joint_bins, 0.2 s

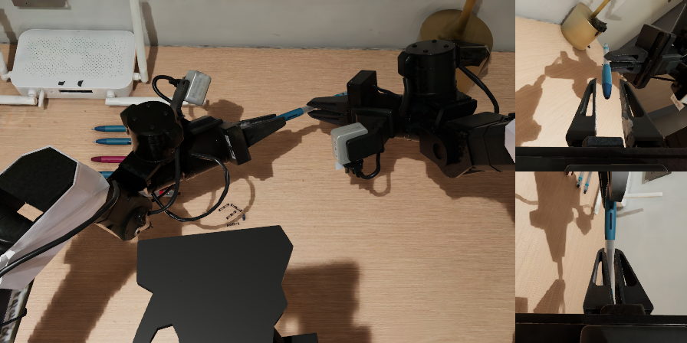R joints 10 108 -53 -25 41 -94, 413 -147 160, 48 75 -45, 57 13 81, 8. L joints -38 133 -66 -66 -30 -36, 398 -83 162, 36 -93 -8, -61 -30 74, 24. Camera -11 7 851, 44 -8 -90, -13 -99 3

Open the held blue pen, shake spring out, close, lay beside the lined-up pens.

128 128 128 128 128 128 0 126 132 120 132 130 127 34
